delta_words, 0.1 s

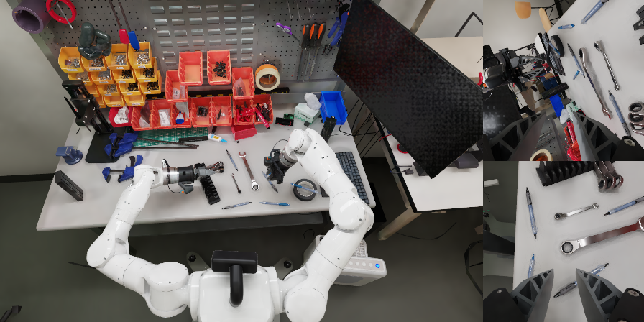R 124 1081 598, -40 92 1, -3 -2 100, 24. L -127 1064 613, 93 27 24, -34 88 32, 29. Camera 1216, 0 85 53, 100 0 0

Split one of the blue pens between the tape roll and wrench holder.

R right 7 up 1 away 1 tipaway 7 ccw 7 tipright 1 close 1 L down 3 tipaway 6 cw 3 tipleft 7 close 1
